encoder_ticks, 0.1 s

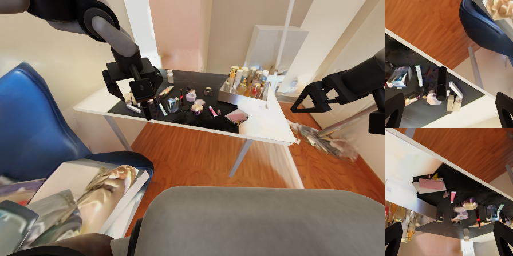R joints -67 114 -40 -143 -75 -59 4, 350 -250 313, 42 19 -89, -41 91 0, 89. L joints -102 79 -78 -116 -6 -29 -79, 400 228 308, 22 13 -97, -51 86 0, 90. Torso joints 582. Base. Camera 62 60 508, 70 1 -71, 2 -100 1
1284,3340,1595,419,1195,1374,2092,89,882,2950,1155,723,1978,1718,1145,90,582,0,0,2048

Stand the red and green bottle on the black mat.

1284,3340,1595,419,1195,1374,2092,89,883,2950,1155,722,1978,1718,1144,90,582,11,1,2040
